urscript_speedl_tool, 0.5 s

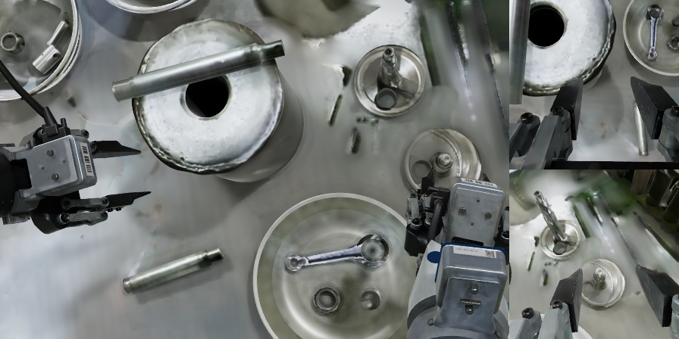R 68 690 54, 10 77 63, 99 0 -15, 49. L -252 615 58, 48 87 13, 25 1 -97, 42. Camera 880, -20 97 9, 98 21 0

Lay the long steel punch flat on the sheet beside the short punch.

speedl(in_tool([0.000, 0.000, 0.000, 0.00, 0.00, 0.00]), a=5) # right
rq_move(128) # right
speedl(in_tool([0.040, -0.098, 0.033, -0.03, 0.00, 0.03]), a=5) # left
rq_move(149) # left
